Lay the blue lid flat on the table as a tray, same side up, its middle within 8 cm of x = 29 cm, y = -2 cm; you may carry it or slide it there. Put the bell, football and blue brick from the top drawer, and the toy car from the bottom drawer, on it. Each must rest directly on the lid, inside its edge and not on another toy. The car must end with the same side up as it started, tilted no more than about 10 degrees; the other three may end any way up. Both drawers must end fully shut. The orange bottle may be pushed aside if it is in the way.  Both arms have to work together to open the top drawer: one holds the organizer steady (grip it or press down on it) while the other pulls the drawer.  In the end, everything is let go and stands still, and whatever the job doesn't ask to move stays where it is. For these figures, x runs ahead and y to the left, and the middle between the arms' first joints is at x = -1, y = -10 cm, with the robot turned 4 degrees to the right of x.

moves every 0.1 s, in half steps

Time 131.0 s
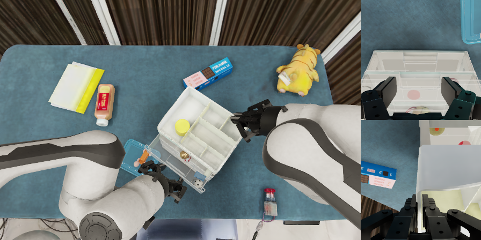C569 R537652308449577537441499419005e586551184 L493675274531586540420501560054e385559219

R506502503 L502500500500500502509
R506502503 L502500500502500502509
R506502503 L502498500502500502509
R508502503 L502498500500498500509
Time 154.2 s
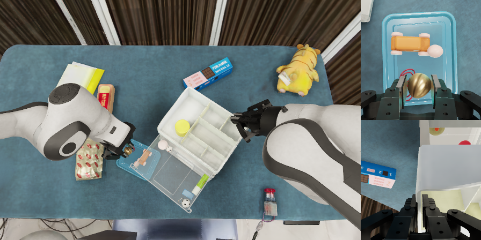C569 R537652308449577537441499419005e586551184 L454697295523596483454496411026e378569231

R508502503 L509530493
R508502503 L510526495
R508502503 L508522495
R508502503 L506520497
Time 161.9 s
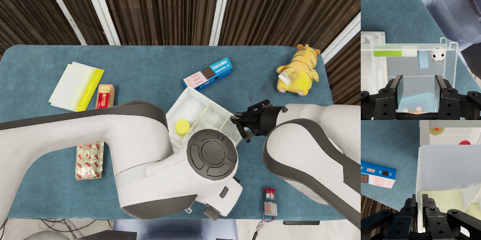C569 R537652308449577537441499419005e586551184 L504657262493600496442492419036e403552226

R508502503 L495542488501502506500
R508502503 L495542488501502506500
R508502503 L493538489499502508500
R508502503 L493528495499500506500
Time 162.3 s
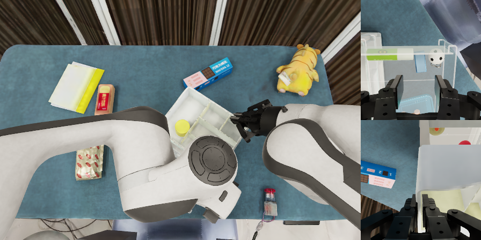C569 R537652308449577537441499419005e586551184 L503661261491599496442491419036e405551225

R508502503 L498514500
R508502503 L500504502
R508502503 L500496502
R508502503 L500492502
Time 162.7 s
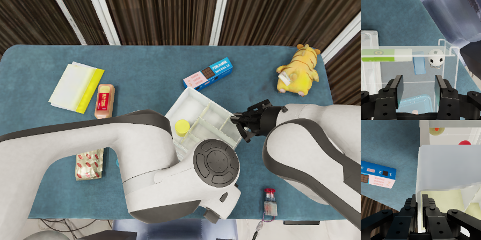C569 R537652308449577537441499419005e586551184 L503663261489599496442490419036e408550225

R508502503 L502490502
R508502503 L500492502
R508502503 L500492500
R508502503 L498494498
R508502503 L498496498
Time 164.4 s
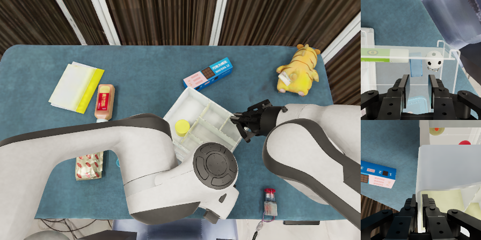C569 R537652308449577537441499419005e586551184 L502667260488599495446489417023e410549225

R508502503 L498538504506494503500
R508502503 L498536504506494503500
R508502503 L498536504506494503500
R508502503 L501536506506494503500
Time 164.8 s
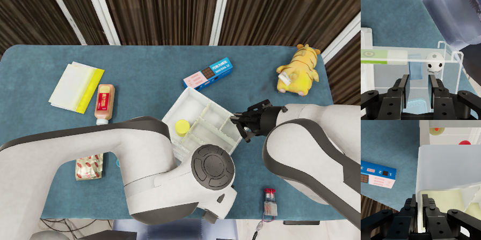C569 R537652308449577537441499419005e586551184 L502669260488599495446489416023e411549225

R508502503 L501530506506494503500
R508502503 L501526506506496503500
R508502503 L503522506506496503500
R508502503 L503520506506496503500
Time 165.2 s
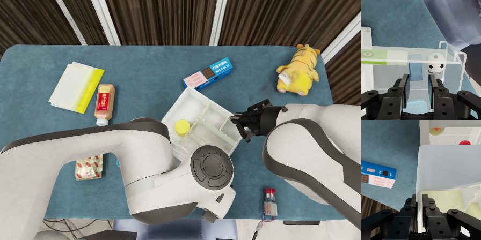C569 R537652308449577537441499419005e586551184 L501670260488599495447489416023e413549225

R508502503 L503520506506496503500
R508502503 L502518504504496504500
R508502503 L500518504504496504500
R508502503 L500512504504498504500
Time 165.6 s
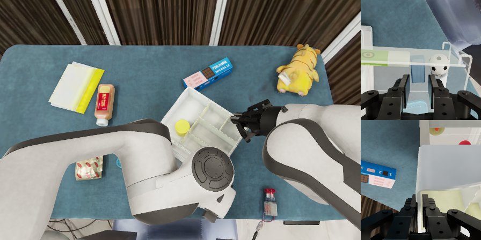C569 R537652308449577537441499419005e586551184 L501672260487599496448490415023e414548224

R508502503 L500508502
R508502503
R508502503
R508502503
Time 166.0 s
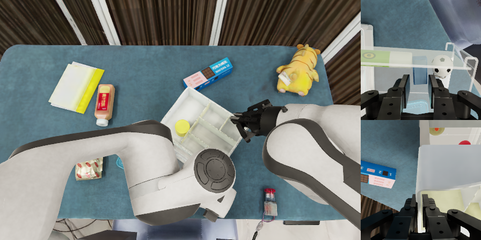C569 R537652308449577537441499419005e586551184 L502673261487599497448490415023e416548224

R508502503
R508502503
R508502503
R508502503
R508502503
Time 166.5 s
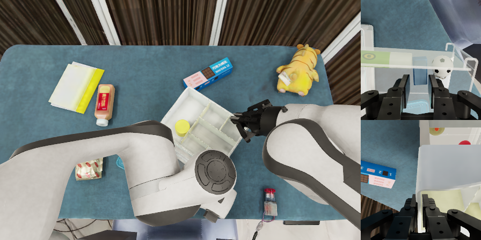C569 R537652308449577537441499419005e586551184 L502673261486599498448491415023e416548224

R508502503
R508502503
R508502503 L498498498500500500478
R508502503 L498498498500500500478
R508502503 L498498498500500500479
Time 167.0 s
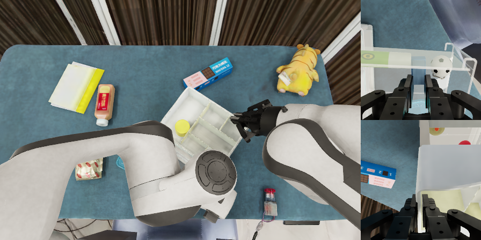C569 R537652308449577537441499419005e586551184 L502673260486599498448491415013e416548224

R508502503 L500498500500500500487
R508502503 L500498500500500500487
R508502503 L500498500500500500487
R508502503
R508502503
R508502503
R508502503
R508502503
R508502503
R508502503
R508502503
R508502503
R508502503
R508502503
R508502503
R508502503
R508502503
R508502503
R508502503
R508502503
R508502503 L504478502
R508502503 L506460501
R508502503 L488448519500500496490
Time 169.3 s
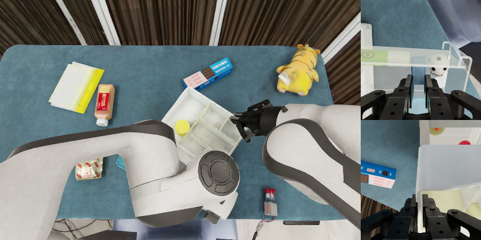C569 R537652308449577537441499419005e586551184 L501672260485599498448490415013e416548224

R508502503 L468444540499500492490
R508502503 L455452547497500490490
R508502503 L441456552497502486490
R508502503 L437460553494506485490
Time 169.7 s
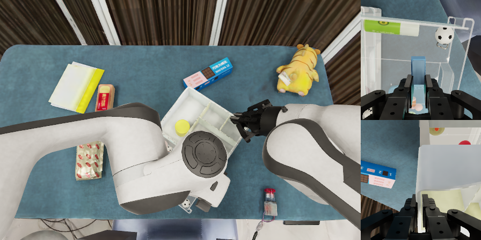C569 R537652308449577537441499419005e586551184 L496663268487599499449492414013e405551223

R508502503 L433464553494508483490
R508502503 L449476535494510485490
R508502503 L447480536494510485490
R508502503 L446482538494510485490
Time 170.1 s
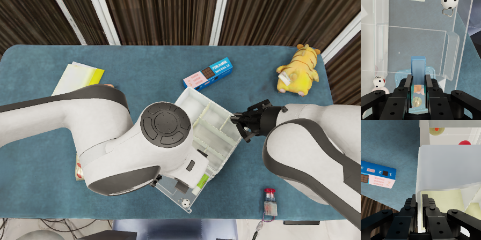C569 R537652308449577537441499419005e586551184 L487658275493600498448494415013e393555221

R508502503 L439480547494510485490
R508502503 L452486537495510486490e437538491
R508502503 L448486542497510486490e439538490
R508502503 L447486548497510486490
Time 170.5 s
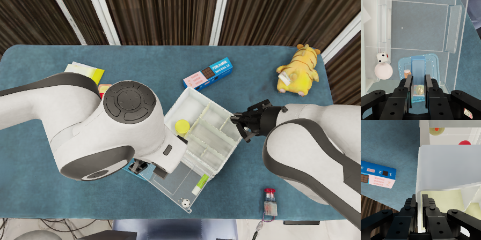C569 R537652308449577537441499419005e586551184 L479655282497600497446496416013e385560218

R508502503 L440486557496510484490
R508502503 L451490547497510486490
R508502503 L447500550497510488490
R508502503 L445512550497510490490
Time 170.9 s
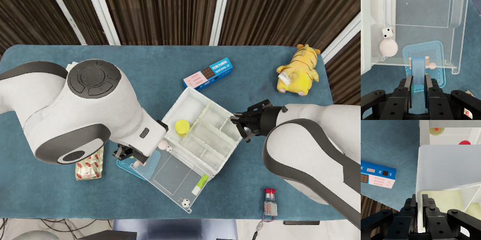C569 R537652308449577537441499419005e586551184 L470654289502600497445498417013e379564216

R508502503 L438522557497510490490
R508502503 L452518545497508492490
R508502503 L456534543497508492490
R508502503 L462548542499508492490
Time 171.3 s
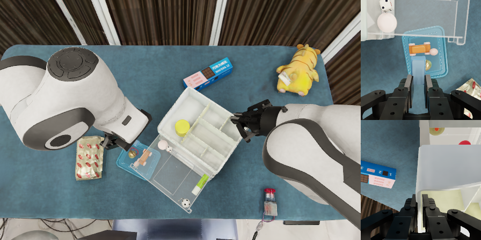C569 R537652308449577537441499419005e586551184 L462657296504600495444498417013e377565216

R508502503 L461566546501508492490
R508502503 L470556537499508492490
R508502503 L475568533499508494490e505502530
R508502503 L481576530500508498490
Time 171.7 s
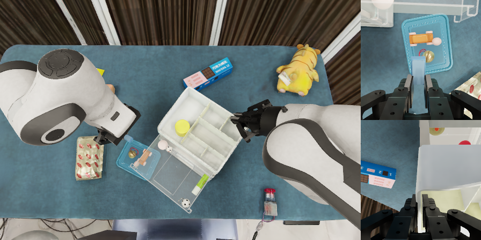C569 R537652308449577537441499419005e586551184 L456665300507600494444499417012e375567218

R508502503 L483588532502508498490
R508502503 L489574525502508500490
R508502503 L484578524502508500490
R508502503 L480580524502508502490
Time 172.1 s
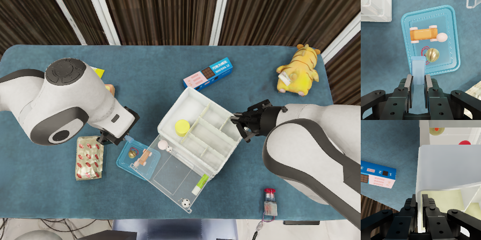C569 R537652308449577537441499419005e586551184 L454676302509599493443500418012e375569223

R508502503 L478580524502508504490
R508502503 L480578522502506504490
R508502503 L482568522504506504490
R508502503 L484554522505506506490
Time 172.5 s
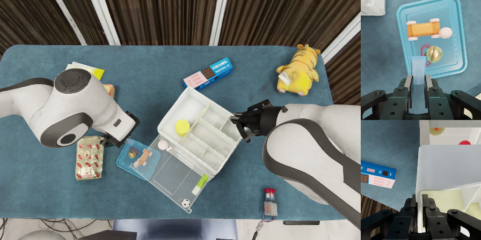C569 R537652308449577537441499419005e586551184 L453686303510599492442500419012e376570229

R508502503 L486544522505506506490
R508502503 L486536522505504506490e527488527
R508502503 L486528524507502505490e525488524
R508502503 L486520524506502503490
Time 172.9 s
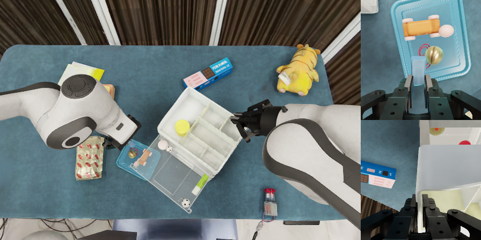C569 R537652308449577537441499419005e586551184 L453692303509599492440499420012e377570232

R508502503 L488518523506500503490
R508502503 L490518523506500503490
R508502503 L490520521504498504490
R508502503 L490520521504498504490
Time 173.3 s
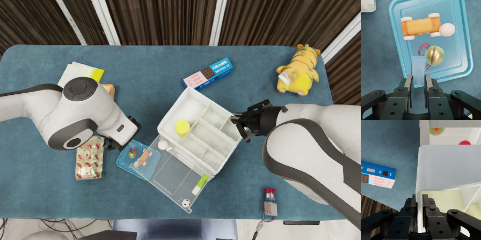C569 R537652308449577537441499419005e586551184 L453694302509599492440499420012e377571234

R508502503 L490514523504498504490
R508502503 L490508523506498503490
R508502503 L489504525506498503490
R508502503 L489502525506498503490
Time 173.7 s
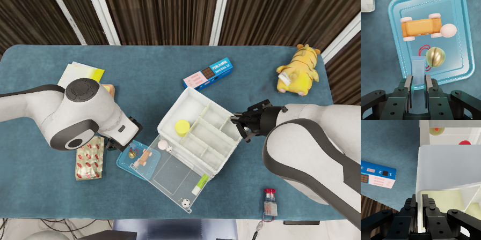C569 R537652308449577537441499419005e586551184 L453695302509599492440499420012e378571235

R508502503 L486502524506498503490
R508502503 L488502523506498503490
R508502503 L488502519504500504490
R508502503 L489502513
